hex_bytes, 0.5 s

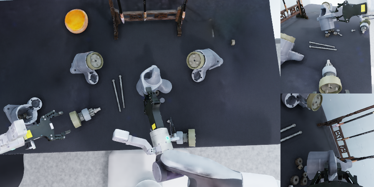R -6 752 127, -25 25 94, 33 -89 32, 19. L -313 803 28, 74 58 34, 42 0 -91, 65. Camera 868, -4 99 16, 100 4 0

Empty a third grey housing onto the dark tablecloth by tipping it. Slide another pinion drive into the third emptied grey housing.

8407C97CD786845710FFF8067FD8068038098070D2
